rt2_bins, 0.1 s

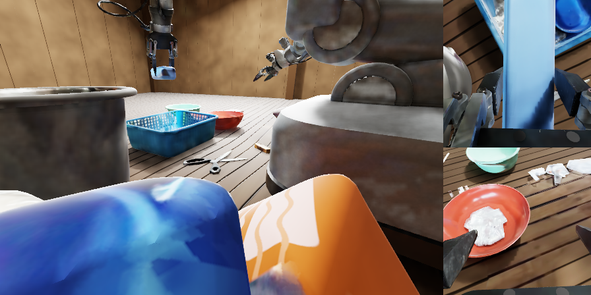R 382 -437 292, 80 -15 -58, -19 -98 -1, 101. L 446 188 334, 31 -17 -93, -39 -92 4, 50. Camera -153 670 330, 55 -76 -35, -81 -59 0

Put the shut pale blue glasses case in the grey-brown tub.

0 128 128 128 128 128 128 0 130 134 130 128 128 131 237
